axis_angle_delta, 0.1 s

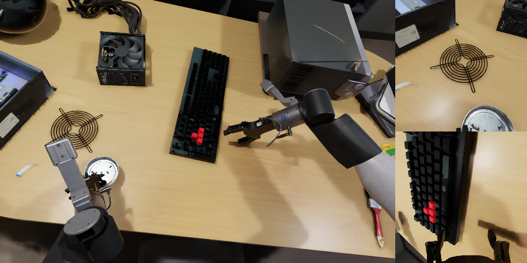R 455 -63 49, 1 62 -79, -10 -78 -62, 70. L 332 366 50, 60 28 -75, 42 -91 1, 3. Camera 135 205 726, 44 -19 -88, -7 -98 18

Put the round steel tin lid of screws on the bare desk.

right position: -0.1 0.0 0.0
left position: -1.2 2.0 -1.4; rotation: -0.02 0.20 0.98 2.7; gripper: 0.0
